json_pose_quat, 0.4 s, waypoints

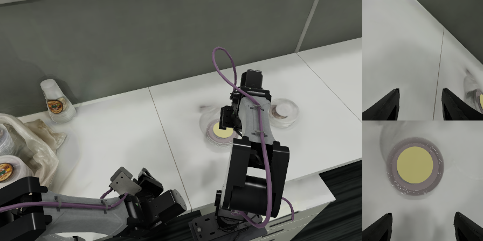R 242 -330 154, 39 -11 -92, -43 -90 -8, 60. L 174 -2 126, 92 -8 -39, 20 -75 63, 40. Camera -221 4 855, 60 -20 -78, -32 -95 0
{"right": {"position": [0.242, -0.330, 0.154], "rotation": [0.008, 0.953, -0.222, 0.206], "gripper": 0.060}, "left": {"position": [0.174, -0.002, 0.126], "rotation": [0.224, 0.790, 0.270, 0.503], "gripper": 0.040}}

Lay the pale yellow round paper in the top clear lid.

{"done": true}
